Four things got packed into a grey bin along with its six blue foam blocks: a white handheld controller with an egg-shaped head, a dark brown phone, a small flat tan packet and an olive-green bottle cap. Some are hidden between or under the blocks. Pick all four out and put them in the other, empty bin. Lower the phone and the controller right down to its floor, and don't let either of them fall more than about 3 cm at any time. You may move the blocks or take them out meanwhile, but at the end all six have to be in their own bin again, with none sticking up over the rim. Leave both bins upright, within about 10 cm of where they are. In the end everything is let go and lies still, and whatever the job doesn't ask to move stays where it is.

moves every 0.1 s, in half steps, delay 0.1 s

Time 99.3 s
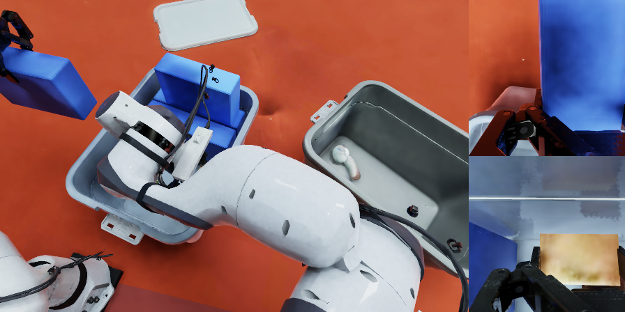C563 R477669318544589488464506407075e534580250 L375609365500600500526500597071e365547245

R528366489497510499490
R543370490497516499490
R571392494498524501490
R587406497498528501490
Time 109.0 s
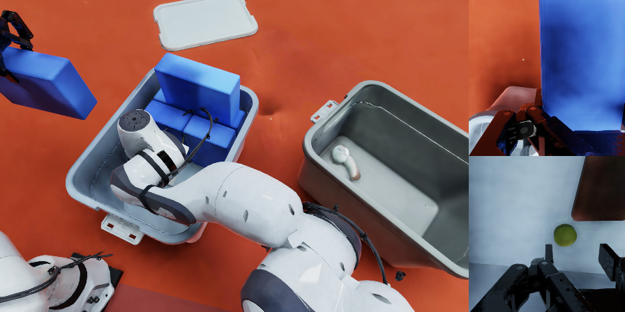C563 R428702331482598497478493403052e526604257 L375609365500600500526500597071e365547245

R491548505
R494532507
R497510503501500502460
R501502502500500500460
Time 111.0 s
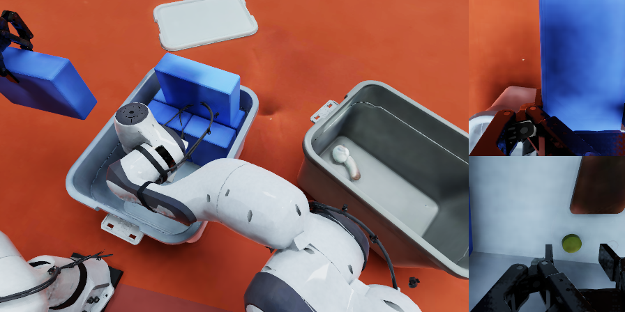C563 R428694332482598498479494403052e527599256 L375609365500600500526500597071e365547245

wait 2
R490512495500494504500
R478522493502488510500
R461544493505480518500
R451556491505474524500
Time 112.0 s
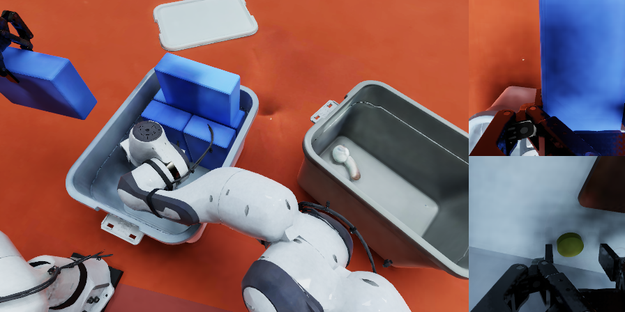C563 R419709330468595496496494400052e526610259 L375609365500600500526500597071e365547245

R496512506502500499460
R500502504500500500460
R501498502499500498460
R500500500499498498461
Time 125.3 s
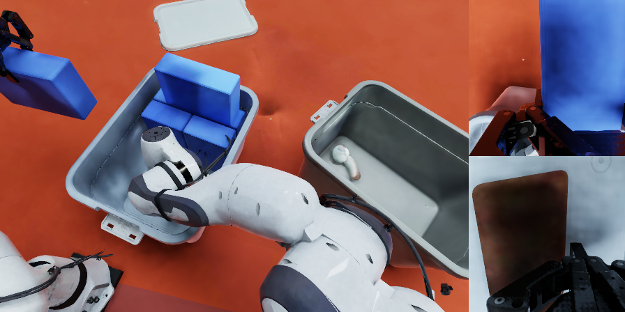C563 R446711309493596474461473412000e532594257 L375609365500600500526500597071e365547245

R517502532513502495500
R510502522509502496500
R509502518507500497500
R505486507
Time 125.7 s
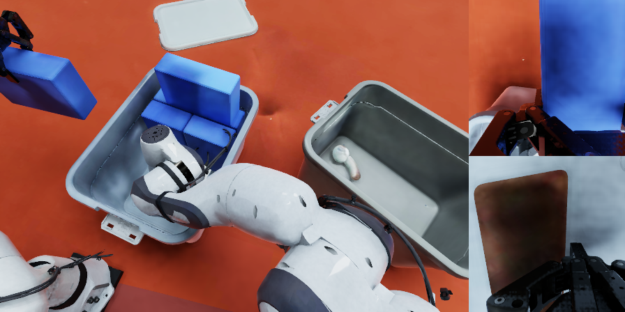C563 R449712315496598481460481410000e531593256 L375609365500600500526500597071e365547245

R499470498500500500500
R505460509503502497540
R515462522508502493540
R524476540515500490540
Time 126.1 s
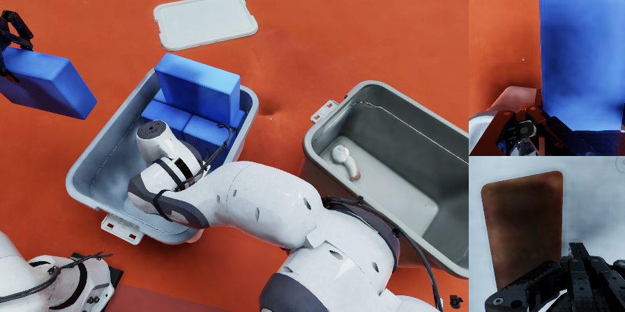C563 R450706318498599484460485410008e532590255 L375609365500600500526500597071e365547245

R523484543518500487540
R520494535517500489540
R514498527512500491540
R507498512506500498540
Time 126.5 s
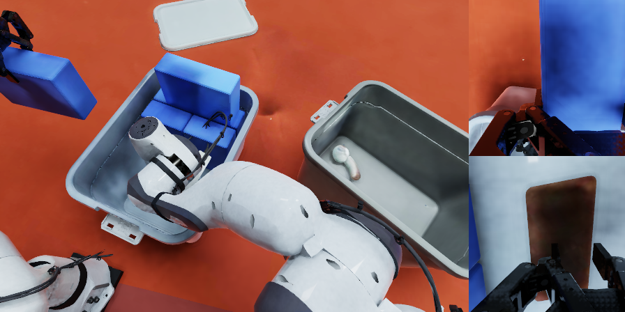C563 R454703325506600496460498408044e530589253 L375609365500600500526500597071e365547245

R502498506502502499539
R499500498500502500530
R501500497500500500520
R499500498500500500512
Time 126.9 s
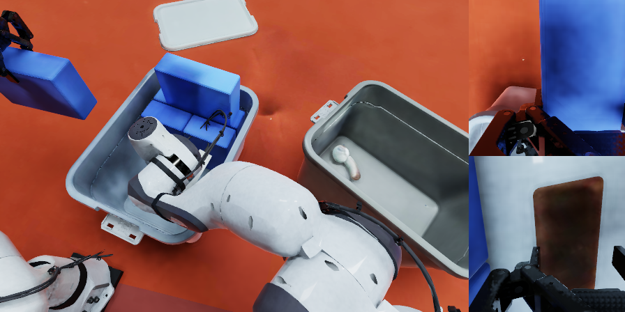C563 R454703327507600497460500408081e530589253 L375609365500600500526500597071e365547245

hold
hold
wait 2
R501518502500498500500
R502534506
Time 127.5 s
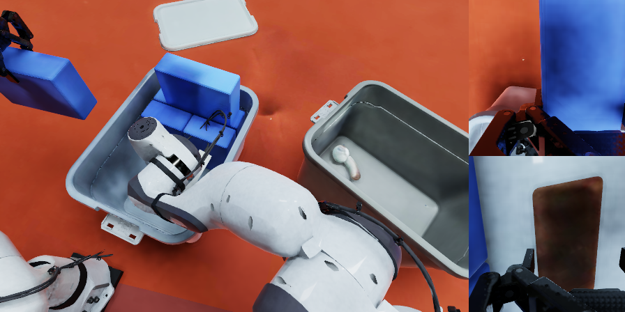C563 R454703326507600497460500408088e530589253 L375609365500600500526500597071e365547245

R501550508500496500500
R498552507
R497540503
R499530503
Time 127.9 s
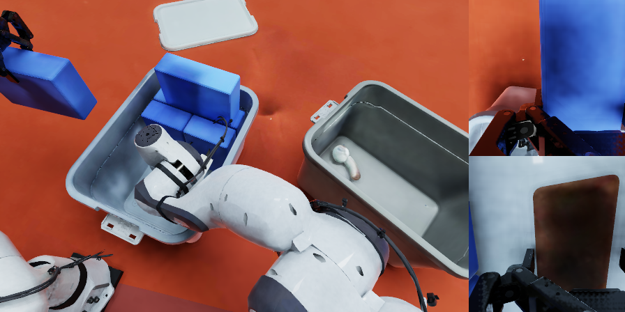C563 R455712327507600497461500408088e529594255 L375609365500600500526500597071e365547245

R499512503500500500460
R499502503500500500460
R499498503500500500460
R499502498500498500460
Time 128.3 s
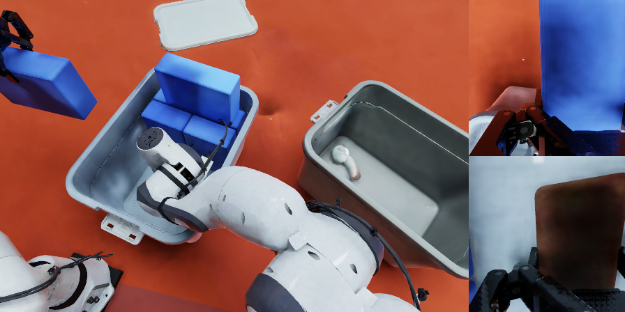C563 R455715327507600497461500408079e528596255 L375609365500600500526500597071e365547245

R500500500500498500460
R500500500500500500460
hold
hold
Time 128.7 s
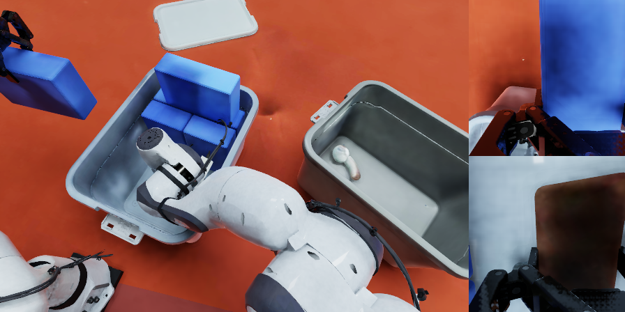C563 R455715327507600497462500408079e528595255 L375609365500600500526500597071e365547245

R500484500
R500470500
R500432500
R501408497
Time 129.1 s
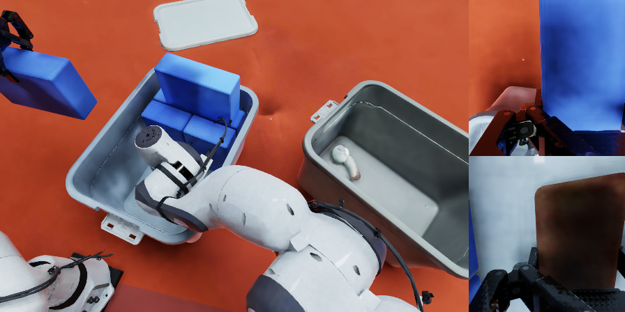C563 R455711328507600498462501408079e529593254 L375609365500600500526500597071e365547245

R501376497
R502362495
R500356496
R501356497
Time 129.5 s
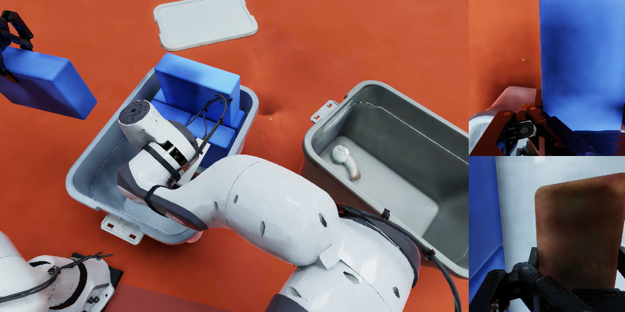C563 R455685328507600498462501408079e532582250 L375609365500600500526500597071e365547245

R504360499 L509500495500492500490
R510360498 L519498488500486500490
R529362498498506501490 L543494473500472500490
R544366498498512501490 L558492461499462498490
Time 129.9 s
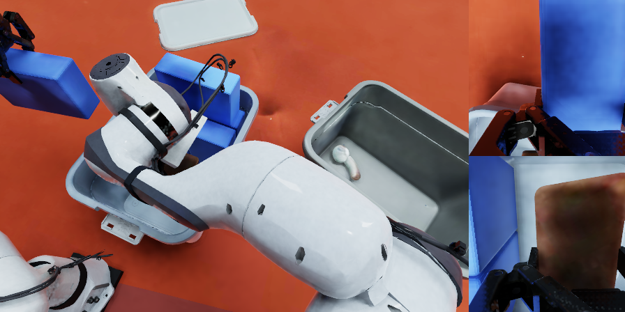C563 R456656328507600498461501408079e536573244 L377609363500600500517500599071e366547244

R574388498498518501490 L577490449500450500490
R592404495498522501490 L586490446500442500490
R616438494500528500490 L596488442500440500490
R626458493500532500490 L593488441500440500490
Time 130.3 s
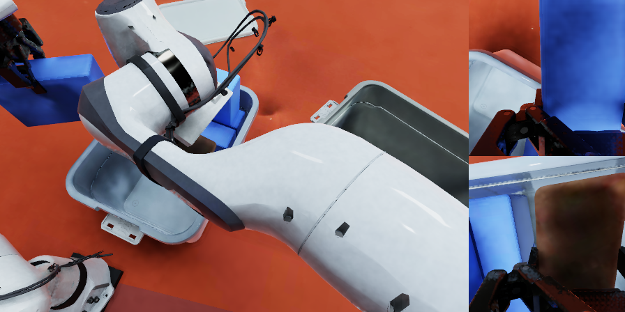C563 R473633328506600496448500415079e544563238 L394607353500600500479500598071e366548238

R629486491500532500490 L589492442500438500490
R628498494501532502490 L591494442500438500490
R631504495501532502490 L592510444500440500490
R630504493501532502490 L590524444500442500490
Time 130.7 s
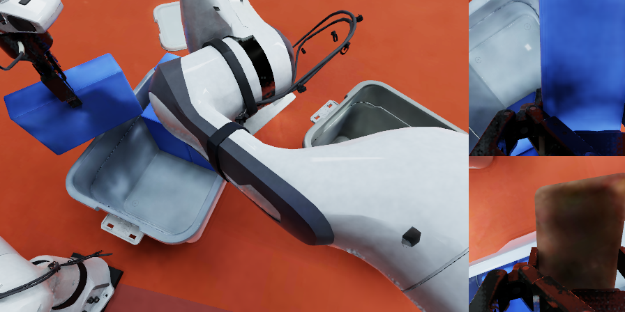C563 R500629327506600495429500430079e556553227 L413606341500600500438500578071e369549231

R630502493501532502490 L582562452502446499490
R630502493501532502490 L572586458502452499490
R630502493501532502490 L550618468501466497490
R629504496500532500490 L537630479501476497490
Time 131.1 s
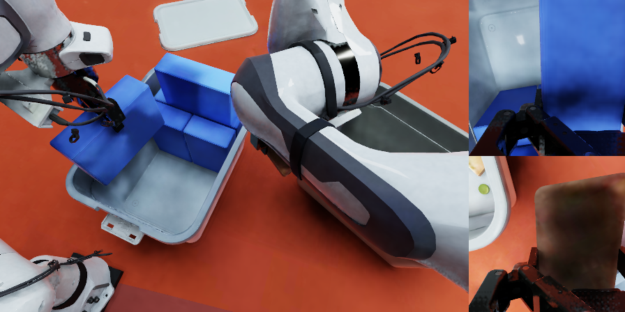C563 R528629326504600493414500449079e564548218 L429619332499600500414500551071e372549227

R629504496500532500490 L518640491501486497490
R627502497503532501490 L511644496
R629500496503532501490 L507644502
R628500494501532502490 L505644502
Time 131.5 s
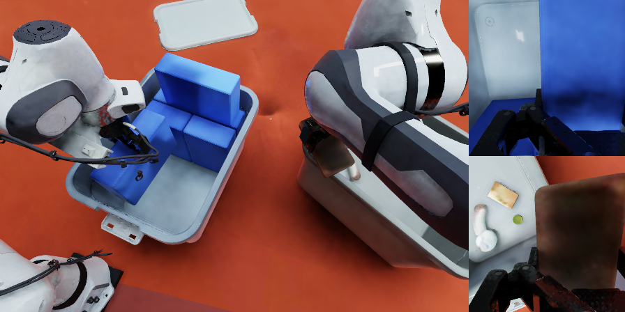C563 R556630326503600493404501471079e569546213 L433648329500600500410500543071e376548230

R629502496500532500490 L505634502
R630502498500532500490 L503626503
R628504498500532500490 L506594504
R628508498500532500490 L505570502
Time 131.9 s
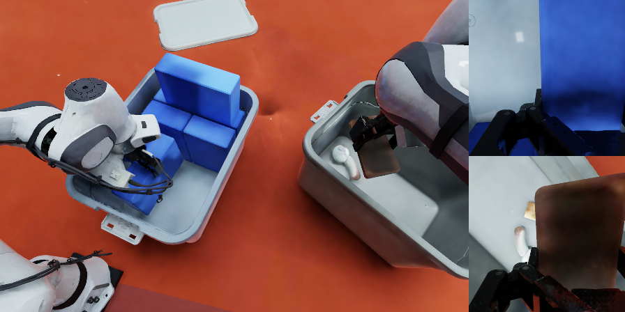C563 R584631325501600493400500495079e573546211 L433675329500600500410500543071e383544243

R627528501500530500490 L505540502
R622544501502530499490 L503530501
R605576501503526501490 L503514501
R591596497501522502490 L503504501
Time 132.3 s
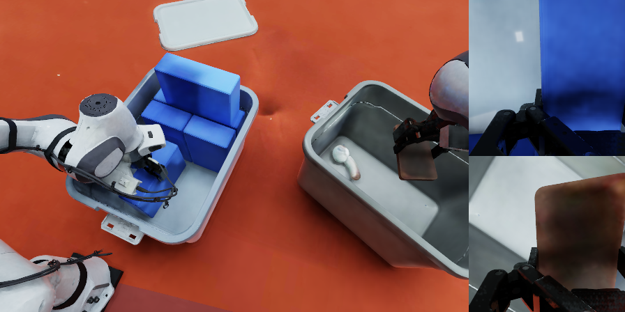C563 R611638324499600493402501518079e577547216 L434684329500600500410500543071e388544251

R561620498500516500490 L502498499500500500516
R546630502502512499490 L502498499500500500516
R520638501 L500498500500500500516
R510638498 L500498500500500500511
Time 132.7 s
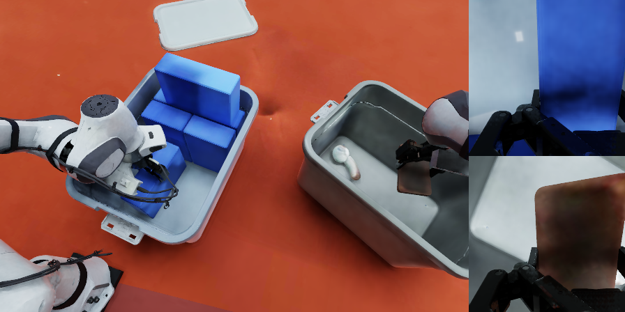C563 R623663323498600492404501529079e581551226 L434684329500600500410500543081e388544252

R502640499
R501640502
R503632501
R503624501
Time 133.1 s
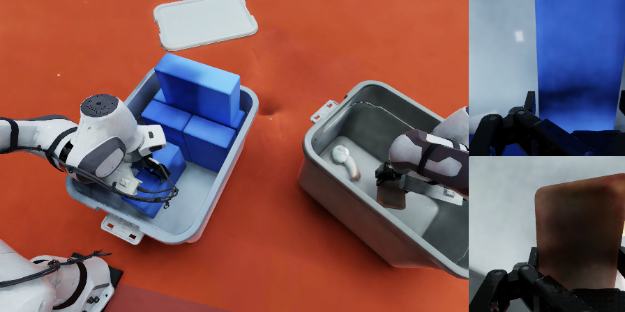C563 R624693322499600493404501529079e584559238 L434684329500600500410500543087e388544252

R501590502
R499566503
R500534504
R501526502
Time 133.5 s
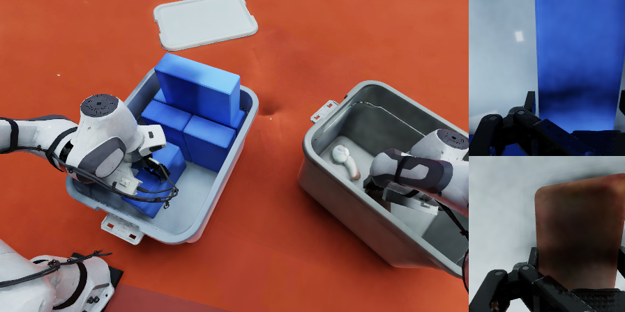C563 R624711321499600493404501529079e587567247 L434684329500600500410500543087e388544252

R501514504
R501504504
R500496504500500500514
R498496501500500500509
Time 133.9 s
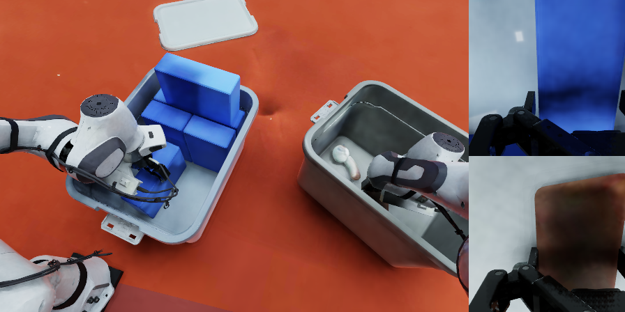C563 R624714322499600493404501529079e588568249 L434684329500600500410500543087e388544252

R500498500500500500509
hold
hold
hold
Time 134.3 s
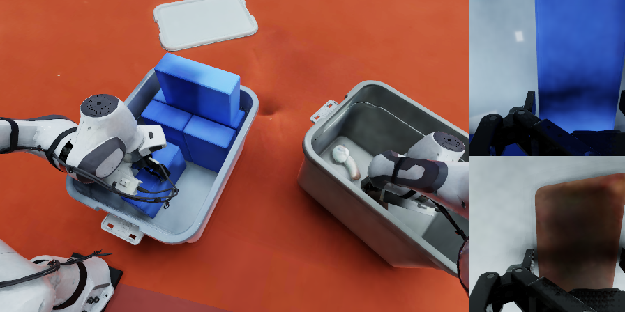C563 R624714322499600493404501529088e588568248 L434684329500600500410500543087e388544252

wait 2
R501486502 L500484500
R499470503 L500468500
R498434501 L498428501
R497410499 L498404501
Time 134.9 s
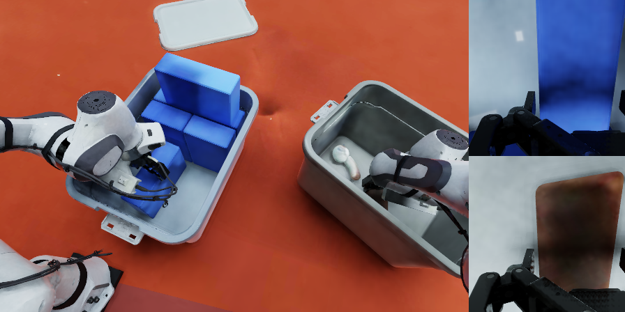C563 R624710322498600494404500529088e587566246 L434680329500600500410500543087e386544248

R499382498 L501374504500504500500
R499370498 L505362507498508501500
R499364498 L513360518498516501500
R498364501 L521364526498524501500
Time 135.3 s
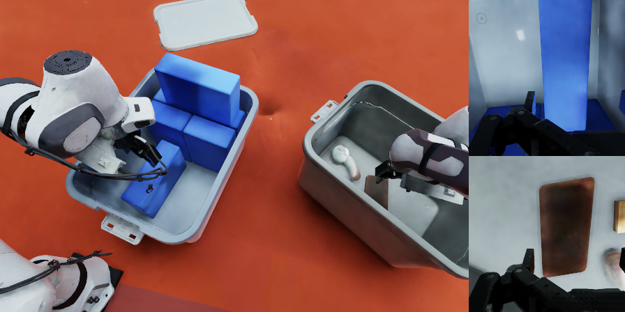C563 R624685323498600494404500529088e584557235 L435654331501600501412500547087e378546235

R496366501 L535382540498536501500
R493366503 L542394548499544503500
R482366503 L551416562499552503500
R472368504500500500500 L555428567499556503500
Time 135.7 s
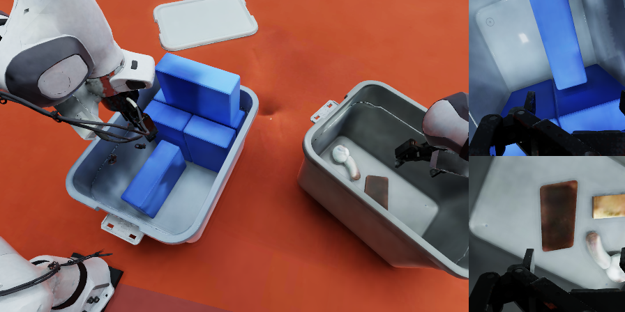C563 R623657324498600494404500529088e581550223 L442630339501600501429500571087e378546239

R453374507504500499500 L559444570498560501500
R441380508506502498500 L562452573496564501500
R426408509505502496500 L564460572496564501500
R424430510503500497500 L565458574498564501500
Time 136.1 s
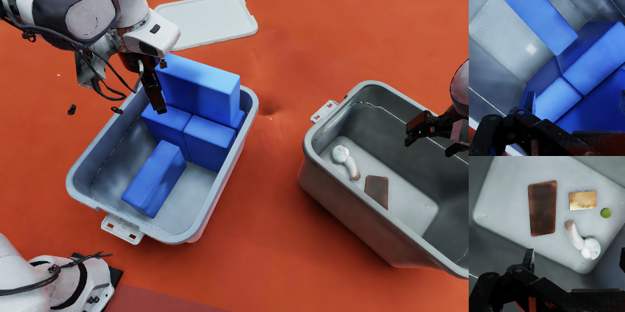C563 R612631326499600498404499529088e578547214 L454619353500600500468500595087e387544254

R442464509503500497500 L564458572500564500500
R459476505 L564460572498566501500
R485490499 L560472567498560501500
R495498498 L554478563498552501500
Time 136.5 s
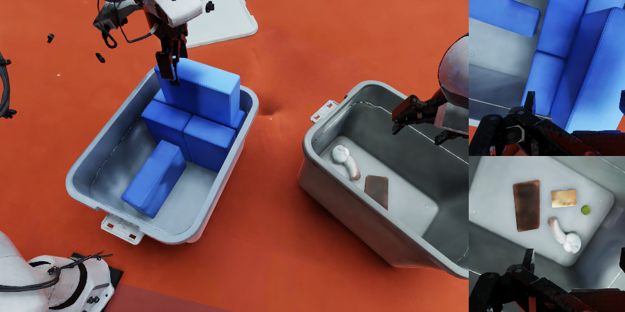C563 R601623328500600500404500529088e575546211 L467612368499600500516500599087e399546269

L535492542500536500500
L523500526498522501500
L510506509500510500500
L503500503
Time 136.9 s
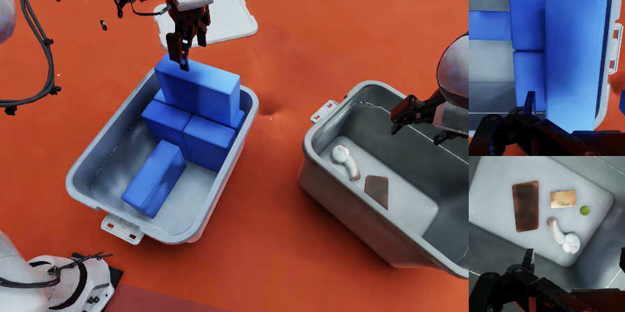C563 R601623328500600500404500529088e575546211 L474611376498600500539500592087e407550278

hold
hold
hold
hold
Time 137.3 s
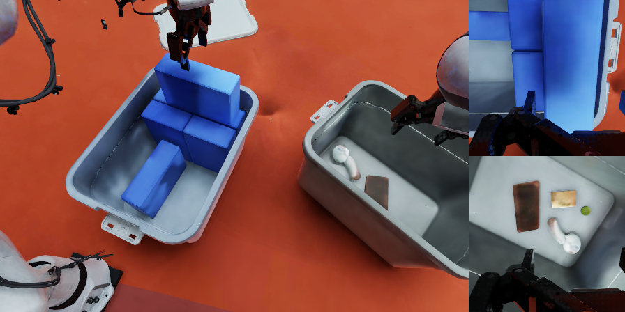C563 R601623328500600500404500529088e575546211 L474610376499600500540500592087e407550278

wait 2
L500518500
L501534502
L499564503
L499578503
L498572501
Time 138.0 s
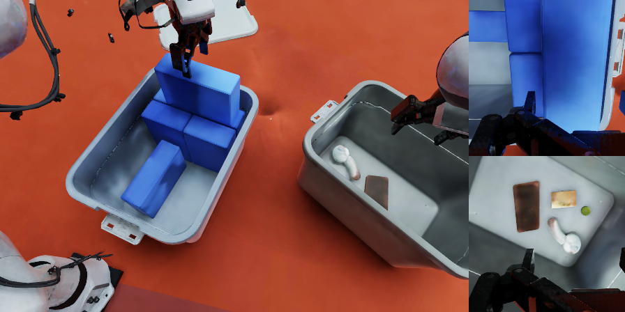C563 R601623327500600499404501529088e575546210 L474619377499600500540500592087e407550278

L500554500
L501530502
L499526503
L501514502500498500460
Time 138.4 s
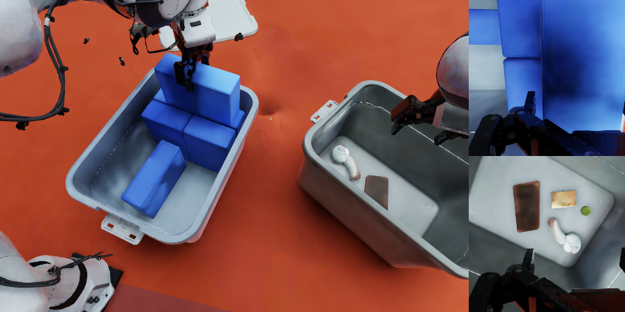C563 R601623327500600499404501529088e575546210 L474630377499600500540500592087e407550278

L501504502500500500460
L503498501500500500460
L501498502498500501460
L500500500498500501460
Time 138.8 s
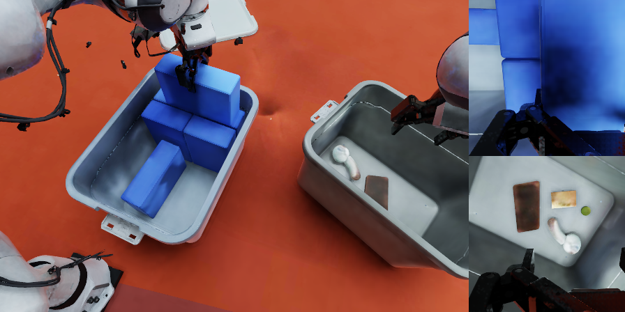C563 R601623327500600499404501529088e575546210 L474631377499600501539500592071e407550278

L500500500498500501460
L500500500500500500460
hold
L500486500
L500472500
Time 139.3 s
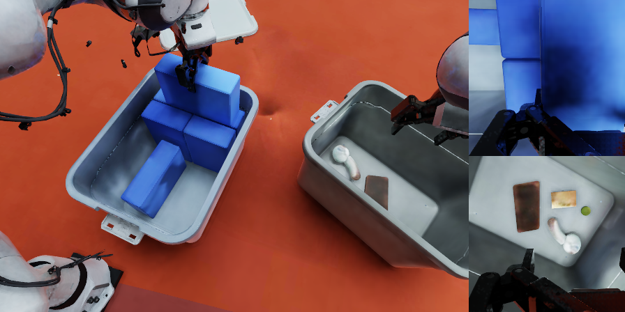C563 R601623327500600499404501529088e575546210 L474631377498600500539500592071e407550278

L498440490500492500490
L495420481500486500490
L488428447500466500490
L483452423500446500490
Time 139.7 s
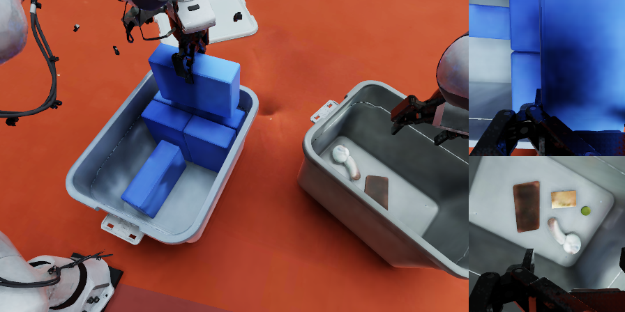C563 R601623327500600499404501529088e575546210 L473619374499600500530501595071e405548275

L481486405500438500490
L479496405502438499490
L478504408502436499490
L480502407503436501490
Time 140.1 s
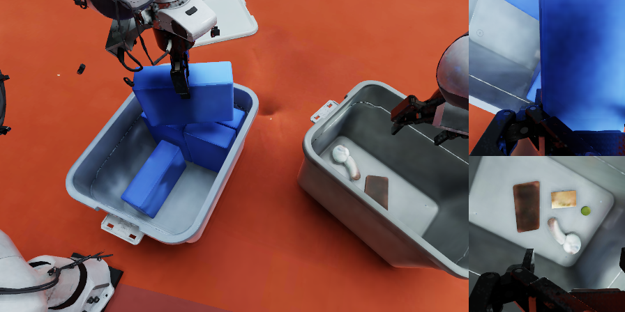C563 R601623327500600499404501529088e575546210 L469615355499600498485501599071e395545263

L481500405503436501490
L481500406502436499490
L479506405502436499490
L478510408502434499490
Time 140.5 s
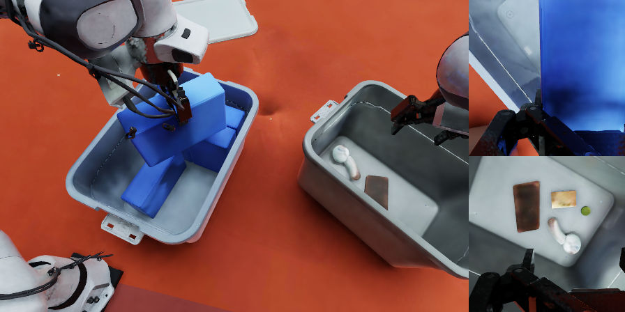C563 R601623327500600499404501529088e575546210 L465615335499600498441500581071e385544249

L482538415502440499490
L485562420502446499490
L488604447501460497490
L494624466501476497490
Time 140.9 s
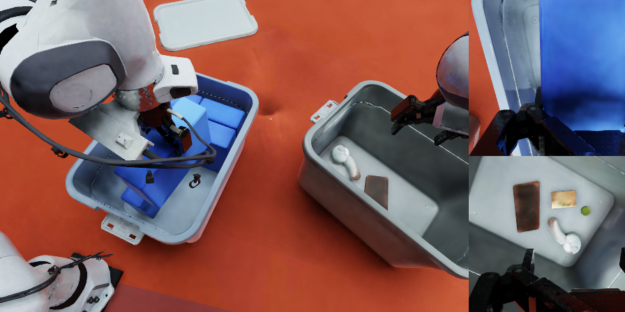C563 R601623327500600499404501529088e575546210 L462624318499600498413500550071e378546237

L498638490501488497490
L501640502
L505638507
L504640505
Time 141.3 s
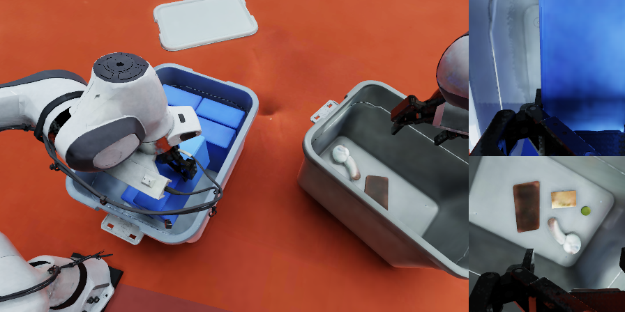C563 R601623327500600499404501529088e575546210 L461652315499600498409500542071e381545238

L506628504
L504618505
L504584505
L501562504
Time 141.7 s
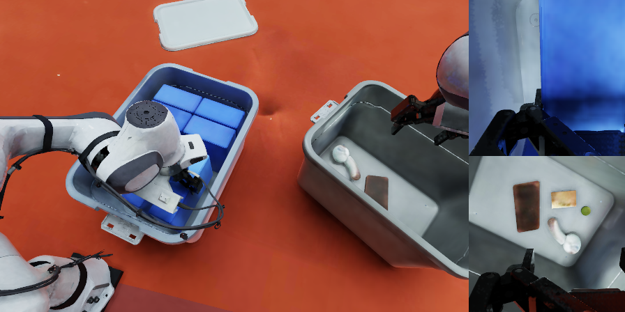C563 R601623327500600499404501529088e575546210 L461678316500600498409501542071e391544250

L501534504
L501528502
L501514502
L501504502
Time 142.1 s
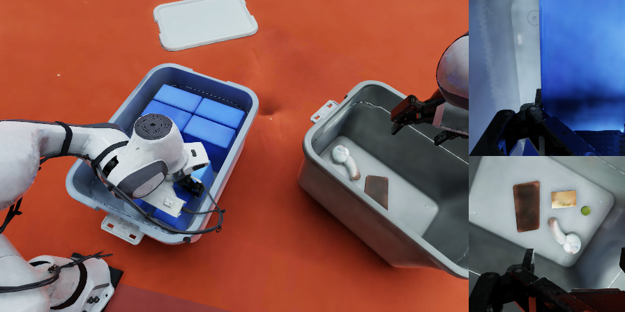C563 R601623327500600499404501529088e575546210 L461686316500600498409501542071e396544256

L501498502502500499517
L501498502502500499517
L500498500501500502517
L497500499501500502511
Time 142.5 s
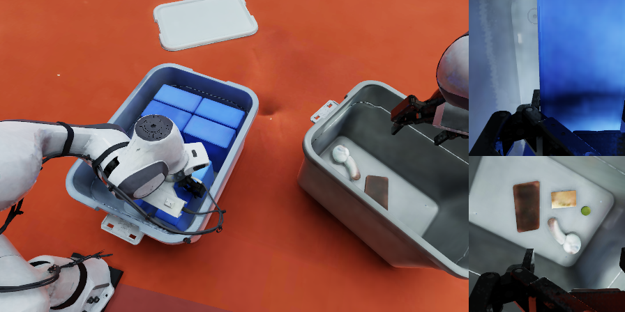C563 R601623327500600499404501529088e575546210 L462686316500600499409501542081e397544257

hold
hold
hold
L500486500
L500470500
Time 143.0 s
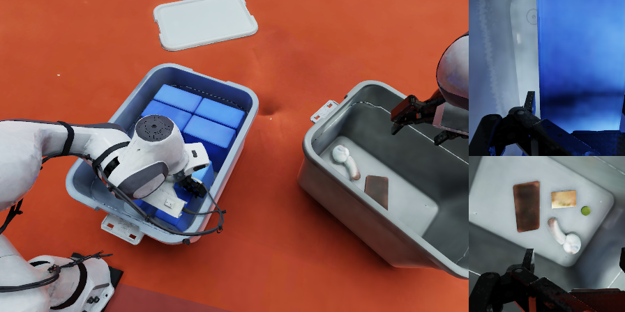C563 R601623327500600499404501529088e575546210 L461686316500600499409500542087e396544256

L499434498
L499412498
L501382497
L501368497
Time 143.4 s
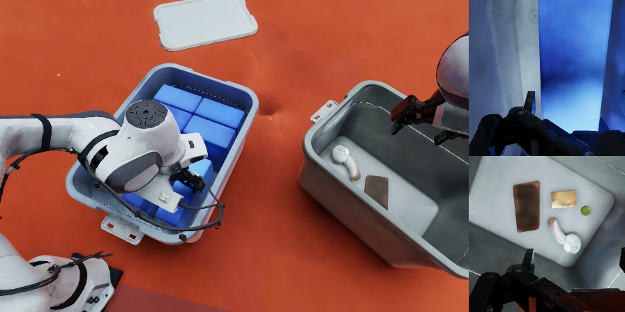C563 R601623327500600499404501529088e575546210 L461671317500600500409500542087e389544247

L501360497
L499362498
L499378498
L500390500
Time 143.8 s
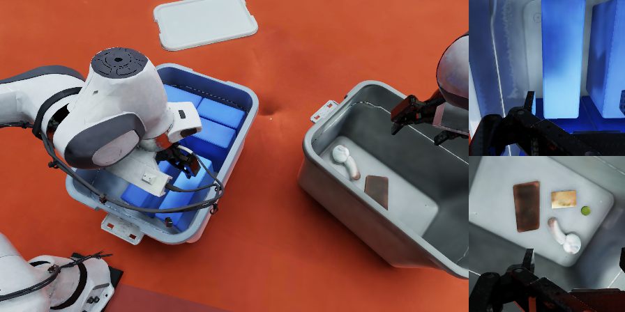C563 R601623327500600499404501529088e575546210 L461643317500600500409500542087e379546236

L500424500
L498450501
L498482501
L498494501
